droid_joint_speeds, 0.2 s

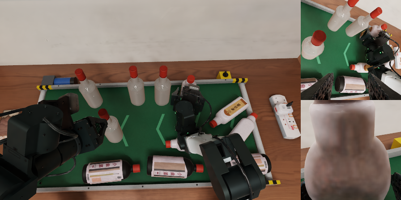R joints 17 115 49 50 29 8, 505 -185 121, 95 -22 -24, -23 -97 1, 86. L joints -29 68 92 -67 2 -43, 261 104 378, 65 -37 -67, 5 -86 51, 43. Camera 78 -37 843, 48 1 -88, -1 -100 -2

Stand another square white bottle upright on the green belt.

[0.00, -0.01, -0.01, -0.01, 0.00, 0.00, 0.10, 0.00, 0.00, 0.00, 0.00, 0.00, 0.00, 0.54]
